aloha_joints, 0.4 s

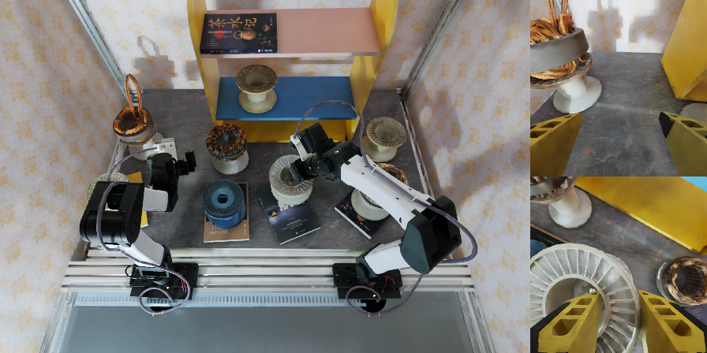R joints 34 81 64 -45 4 4, 291 -118 157, 43 22 -88, 49 -87 2, 38. L joints 0 90 22 46 -11 -4, 388 316 88, 91 15 -38, 16 -99 -1, 93. Camera -177 -13 949, 48 1 -87, 0 -100 -1
[0.001, 1.573, 0.383, 0.801, -0.196, -0.063, 1.00, 0.593, 1.407, 1.119, -0.780, 0.071, 0.065, 0.41]

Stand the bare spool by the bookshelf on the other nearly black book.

[0.001, 1.573, 0.383, 0.801, -0.196, -0.063, 1.00, 0.638, 1.328, 0.985, -0.725, 0.015, 0.003, 0.00]
